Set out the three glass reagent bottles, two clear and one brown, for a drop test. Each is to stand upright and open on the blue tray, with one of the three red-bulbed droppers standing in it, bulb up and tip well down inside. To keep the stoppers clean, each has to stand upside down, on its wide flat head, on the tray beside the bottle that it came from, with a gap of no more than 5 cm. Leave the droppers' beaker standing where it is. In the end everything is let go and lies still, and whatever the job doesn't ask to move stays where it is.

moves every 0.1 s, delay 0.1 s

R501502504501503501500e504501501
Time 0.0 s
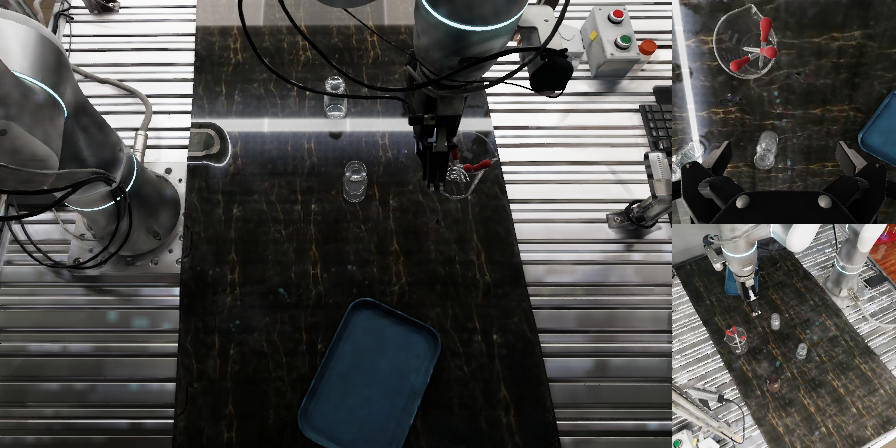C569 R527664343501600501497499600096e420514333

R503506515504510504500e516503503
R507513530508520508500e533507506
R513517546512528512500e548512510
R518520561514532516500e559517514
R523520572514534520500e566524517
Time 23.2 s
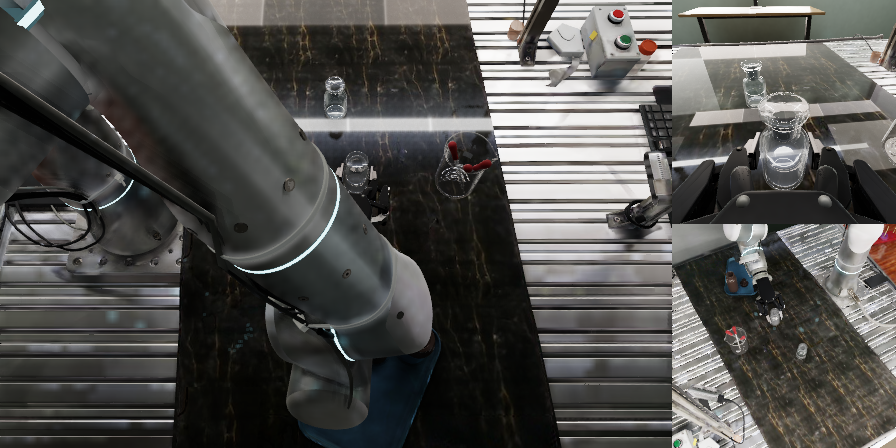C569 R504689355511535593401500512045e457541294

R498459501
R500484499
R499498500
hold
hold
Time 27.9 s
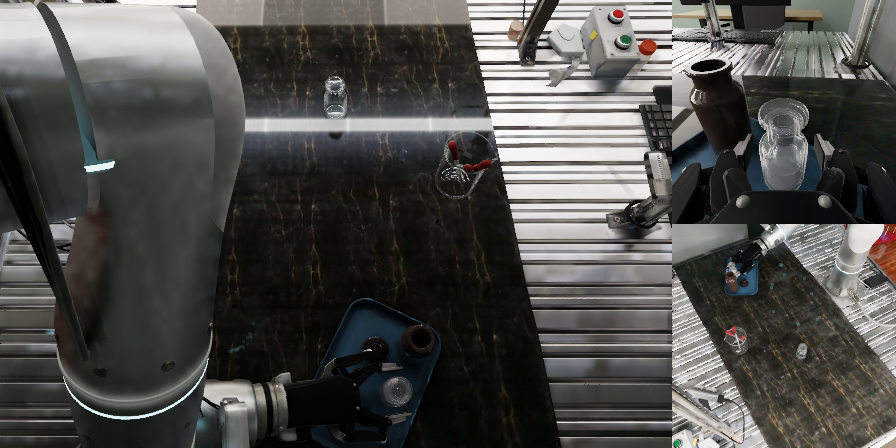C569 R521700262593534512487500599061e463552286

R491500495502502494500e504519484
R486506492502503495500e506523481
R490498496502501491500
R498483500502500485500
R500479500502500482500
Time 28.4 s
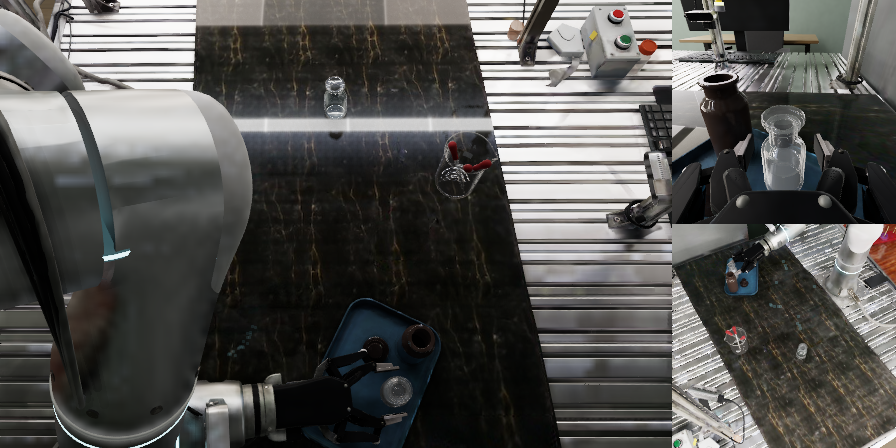C569 R520697262597523512488499599060e463558280

R500479502502499482500e497539470
R499491500502500490500e502527483
R497505500
R498503499
hold
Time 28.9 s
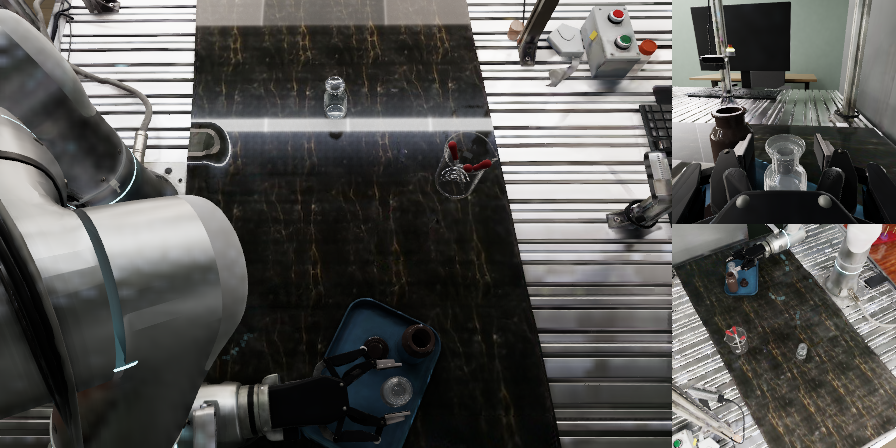C569 R520688262599500513487500599060e461570269

hold
R500500499500500500460
R500500500500500500460
R500500500500500500460
R500500500500500500461e506504503
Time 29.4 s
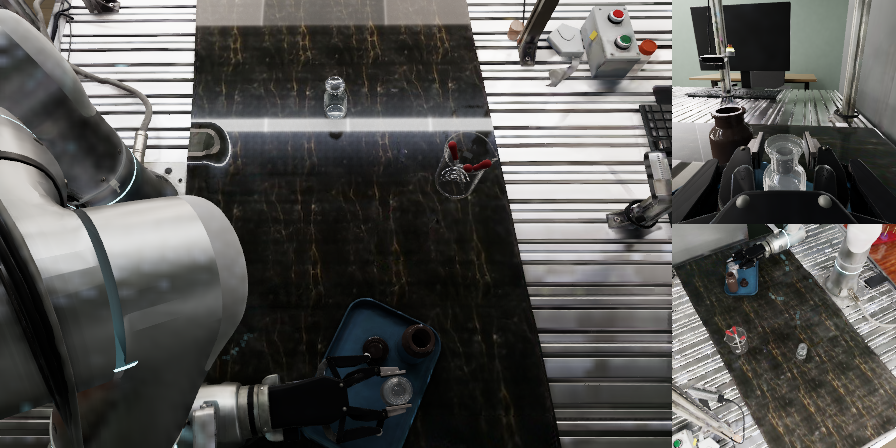C569 R520688262599500513487500599039e461570269

R500500500500500500463e506504503
R499502502500500500463
R501495500500500499463
R502490499
R502477498499500499490
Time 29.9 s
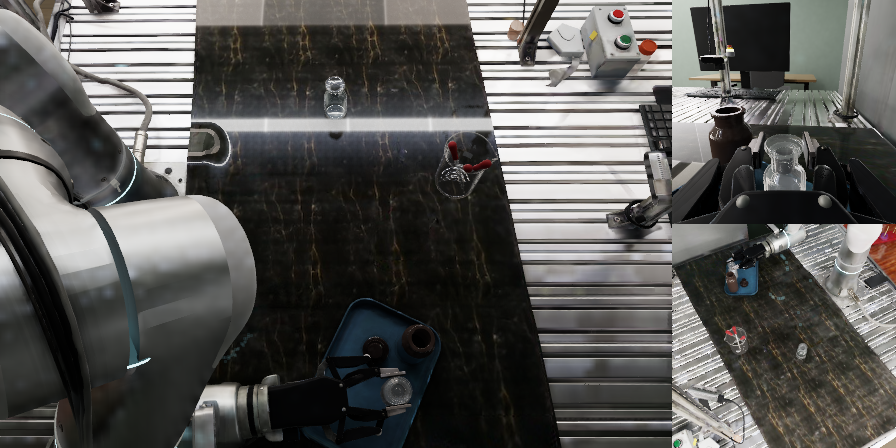C569 R520688262599500513487500599038e462569271

R502466497e504474521
R492462502497501505490e502453537
R480464508496500512490
R480470504497501511490
R489473498496502506490
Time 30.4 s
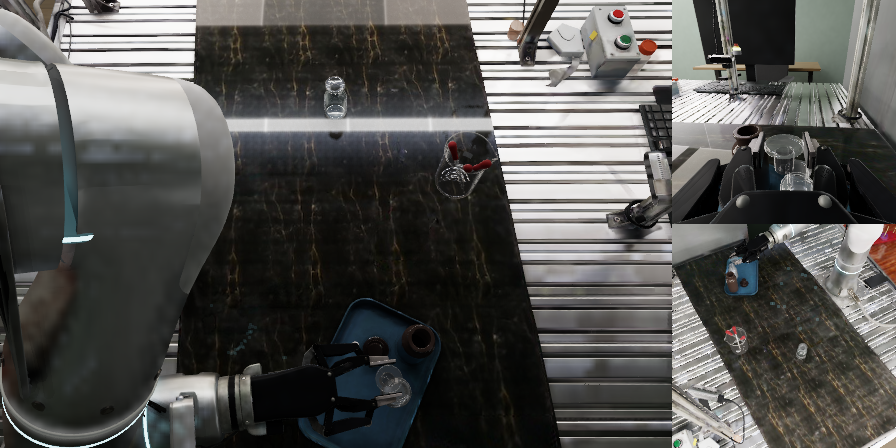C569 R516678265598510514486499599038e461554281

R490484502498501505490
R490486503499501505490
R491488502499501505490
R494488502498500504490e490478524
R484477505498500510490e460453548
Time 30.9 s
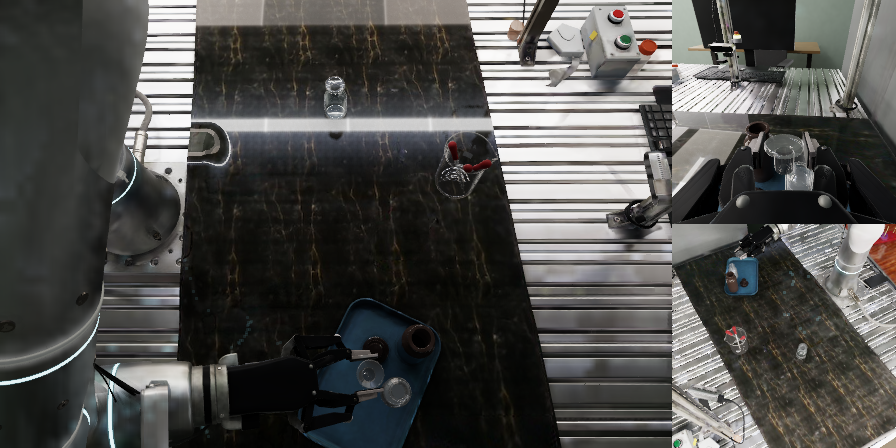C569 R508672267596523513487500599038e452536296

R472467508498501516490
R490458502517509509490
R506466502539518503490e453476523
R507485502545520503490
R503496502546519505490
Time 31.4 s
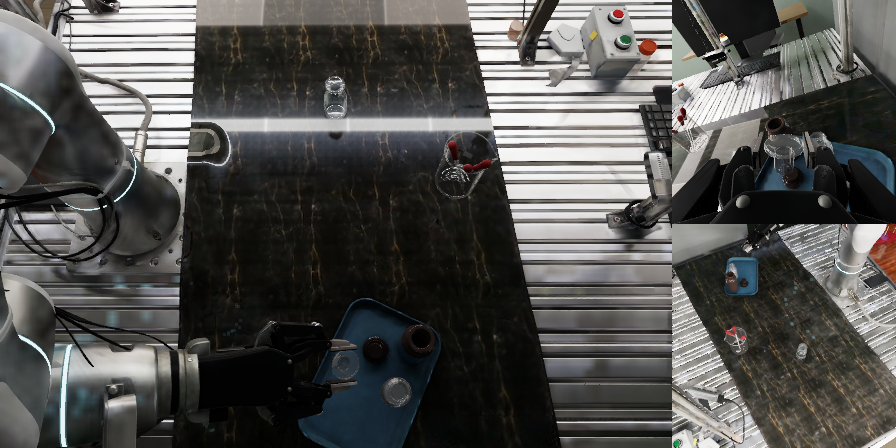C569 R500664269592538512505460592038e430518314

R502498501546519505490
R502499500546519506490
R501499499547520506490e497499499
R501499500547519506490
R502498501546519506490
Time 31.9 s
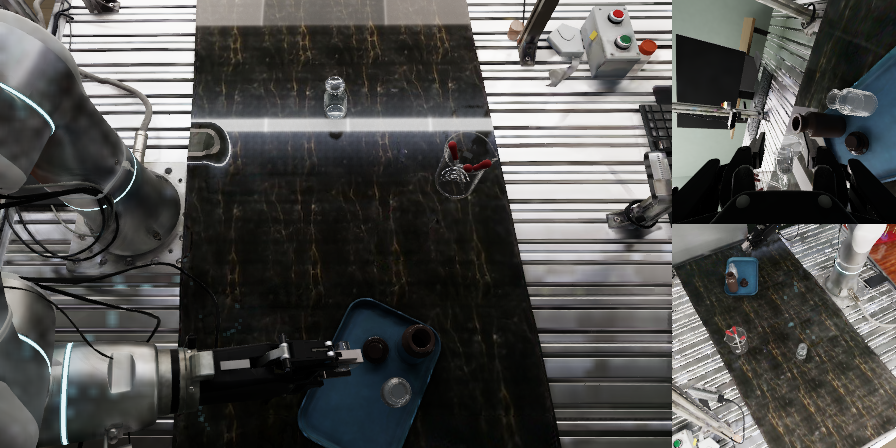C569 R501664269592538512535408519038e430518314

R502498501546519506490
R503497501546519505490
R502497501546519505490
R501499501547519506490
R501499501547519506490
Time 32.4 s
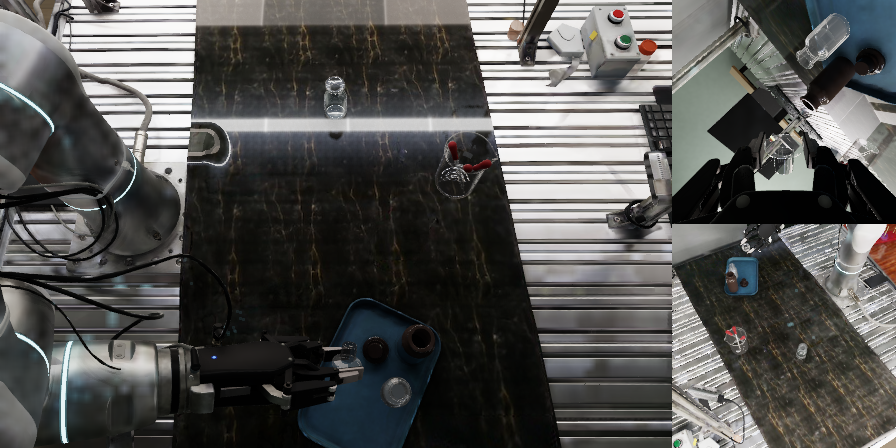C569 R501664269592538512535438430038e430518314

R502498501546519506490e494499500
R502498501546519506490e493498500
R503497502526510502490
R502498502505502500490
Re498500500
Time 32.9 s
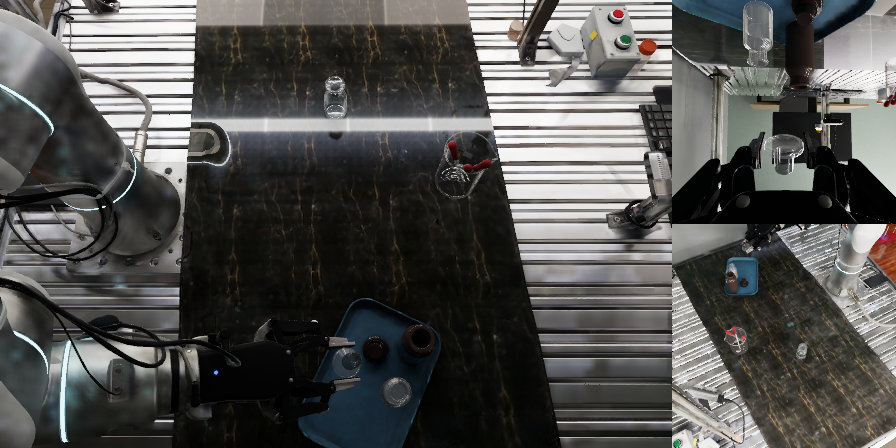C569 R500664269592538512513500401038e428517314

R503498501
R503498501
R502498501
R501498501
R501499500
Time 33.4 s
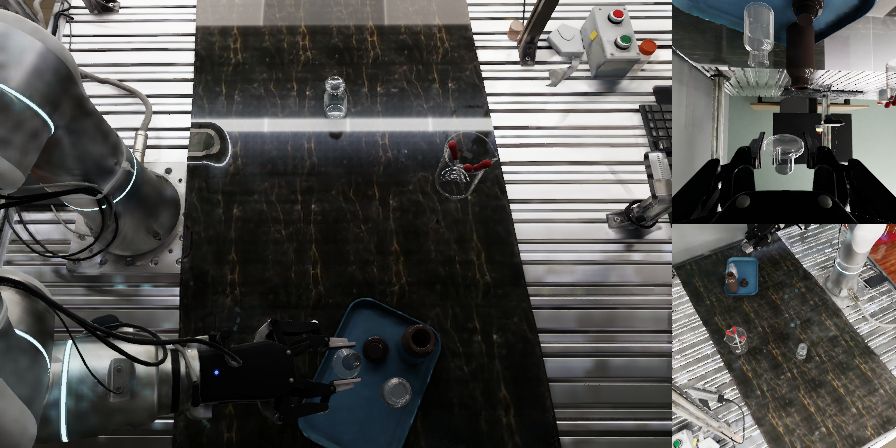C569 R501664269592538512513500401038e428517314

hold
hold
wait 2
R500506499
R500512499
R497518499
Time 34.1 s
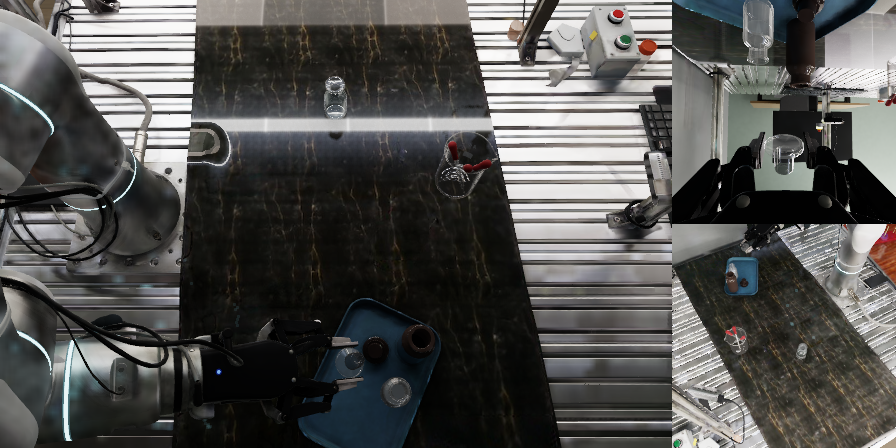C569 R502664269592537512513499401038e430518313

R497520499
R497520498501500502490
R497520499
R498519499e516511489
R498517499501500502490e512510490
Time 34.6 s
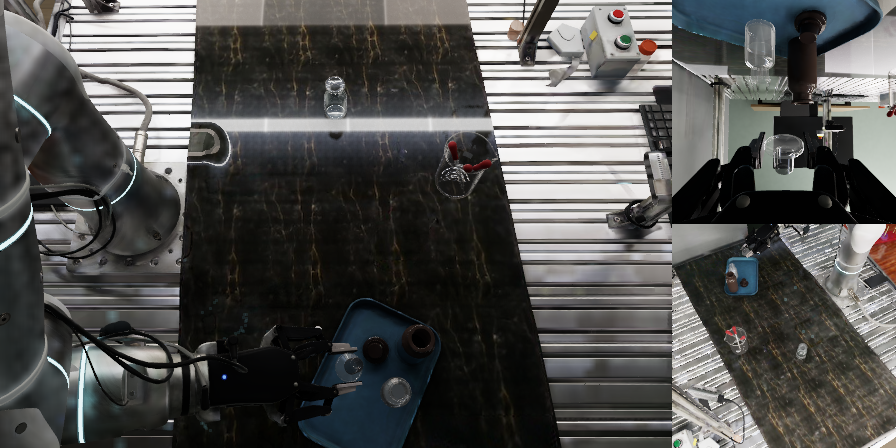C569 R501672268592538512513500401038e443525308

R500516500
R502515500
R500518500
R500518500
R500519500
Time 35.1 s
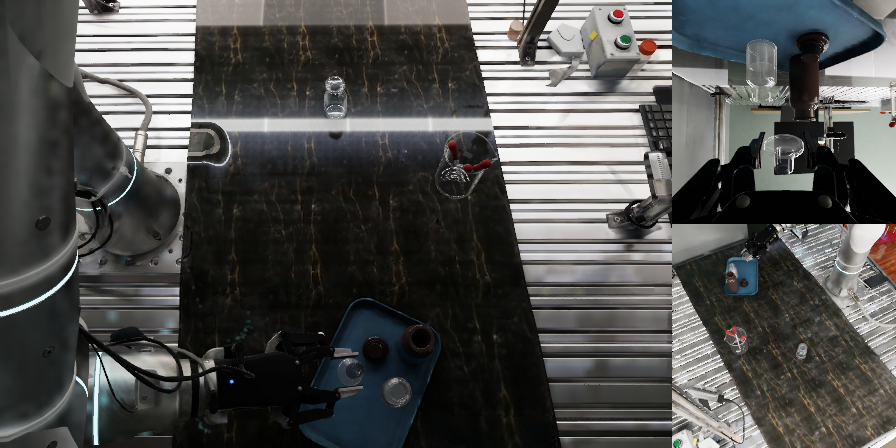C569 R502678267592539512512501401038e450531303

R501518501
R501516501
R501515501
R501516500
R501517500e508516484
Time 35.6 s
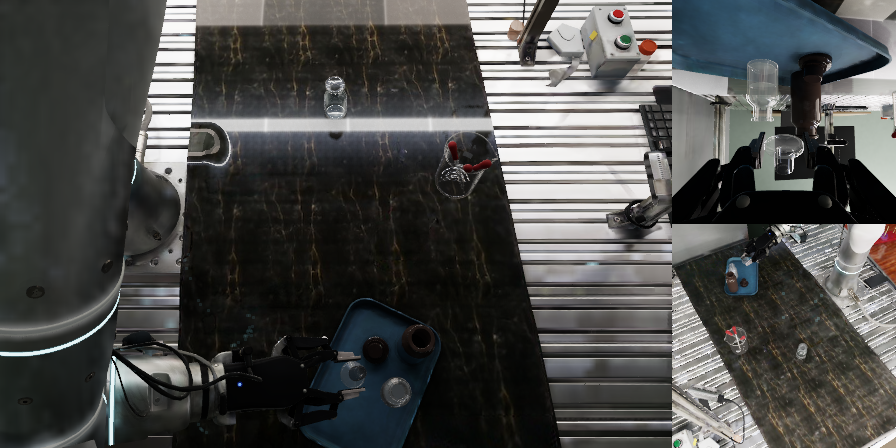C569 R503685267591539512512501401038e456537298

R501518500e507516484
R501517500
R501517500500499499490
R501516500
R500518500
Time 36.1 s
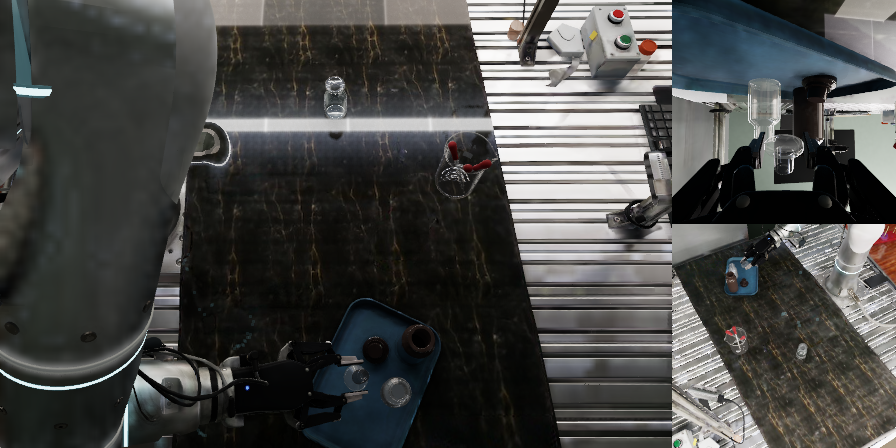C569 R504693266592538512513500401038e461545292

R501517500
R501517500
R501517500
R501517500
R501517501
